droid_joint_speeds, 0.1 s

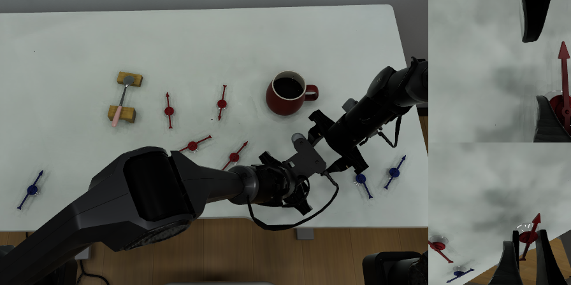R joints 1 124 -48 34 39 28, 243 -210 91, -24 36 -90, -83 -56 0, 52. L joints -67 148 -87 38 11 -48, 211 -166 44, 26 -41 -87, -84 -55 1, 24. Camera -1 5 855, 35 0 -94, -2 -100 -1

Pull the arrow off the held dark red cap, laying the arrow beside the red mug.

[0.00, 0.00, 0.00, 0.00, 0.00, -0.01, 0.48, -0.01, 0.03, -0.02, 0.03, 0.00, -0.03, 0.88]
